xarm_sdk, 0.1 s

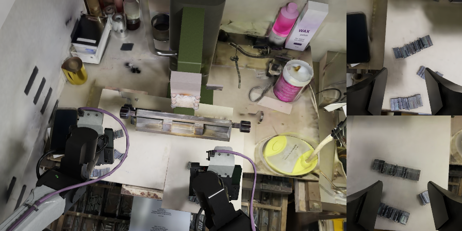R 235 -143 71, 82 1 -57, 4 -100 3, 71. L 297 181 67, 79 3 -61, 2 -100 -2, 59. Camera 9 -44 901, 43 2 -90, 9 -100 2
right.set_servo_cartesian([235.0, -143.3, 70.7, 176.8, -55.3, 4.7])
right.set_gripper_position(695)
left.set_servo_cartesian([297.0, 181.2, 67.2, -177.8, -52.3, -0.7])
left.set_gripper_position(580)

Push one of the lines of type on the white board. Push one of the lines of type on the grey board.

right.set_servo_cartesian([242.5, -133.2, 62.3, 180.1, -62.0, -1.6])
right.set_gripper_position(698)
left.set_servo_cartesian([310.5, 174.8, 59.8, -178.9, -58.6, 1.9])
left.set_gripper_position(578)
